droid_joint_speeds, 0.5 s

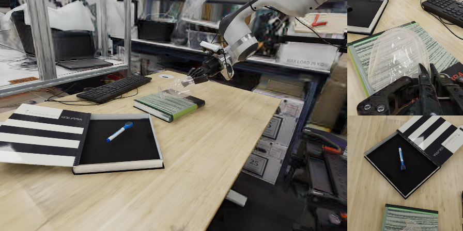R joints -64 65 33 -84 41 131 52, 655 -294 97, 58 63 -52, 74 -68 1, 8. Camera 325 552 359, 36 -83 -42, -89 -44 10

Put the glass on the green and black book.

[0.01, 0.06, -0.01, 0.04, -0.01, 0.01, -0.01, 1.00]
